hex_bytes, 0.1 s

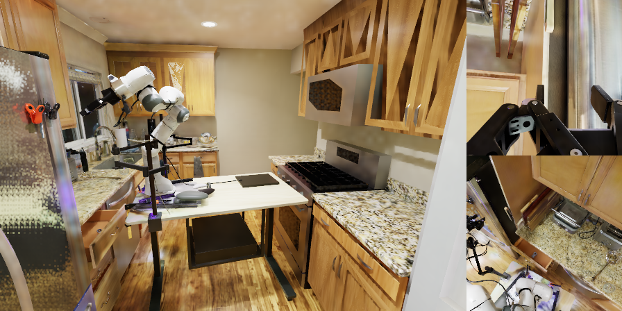R -662 43 974, -80 54 -27, 33 2 -94, 50. Camera 663, 0 24 97, 100 0 0

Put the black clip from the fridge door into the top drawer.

7E68AC7ED8307A7819699
